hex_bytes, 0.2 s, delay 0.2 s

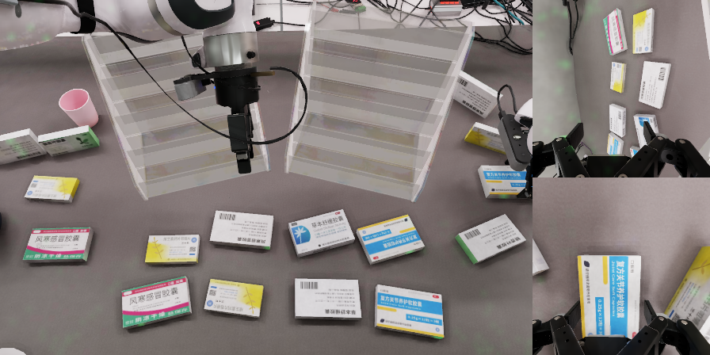R 558 788 454, 1 100 0, 3 0 100, 88. L -55 578 373, 9 76 -64, 0 65 76, 89. Camera 799, -3 86 52, 100 4 0

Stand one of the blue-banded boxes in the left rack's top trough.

8017FB80280080080000A800800800800800800000
